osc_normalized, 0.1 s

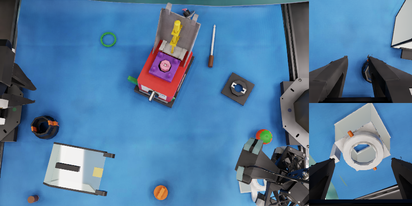R -186 -280 109, 0 0 -100, 91 -42 0, 67. L -9 262 227, 0 -49 -87, -100 -1 1, 23. Camera -153 3 790, 22 -1 -97, 1 -100 1

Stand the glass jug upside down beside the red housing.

[0.000, 0.000, -0.026, 0.000, 0.000, 0.000, -0.98, 0.000, 0.000, 0.000, 0.000, 0.000, 0.000, 0.31]
